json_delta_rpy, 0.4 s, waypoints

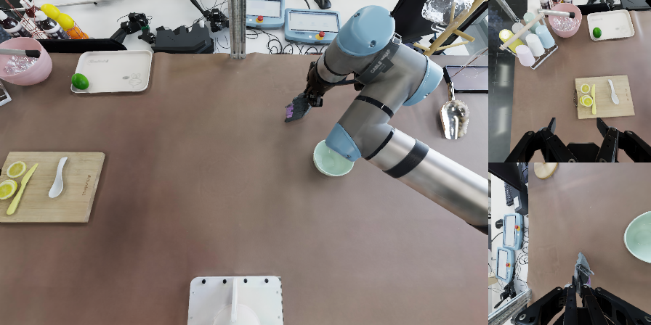R 658 -229 158, 34 1 -94, -94 -2 -34, 9. L 383 831 287, 14 1 -99, -7 -100 -2, 87. Camera 227 -18 689, 35 -1 -94, -1 -100 1

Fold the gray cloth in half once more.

{"right": {"position": {"x": 41.2, "y": 0.5, "z": -23.6}, "rotation": {"roll": 0.1, "pitch": -0.1, "yaw": 0.0}, "grip": 0.00}}
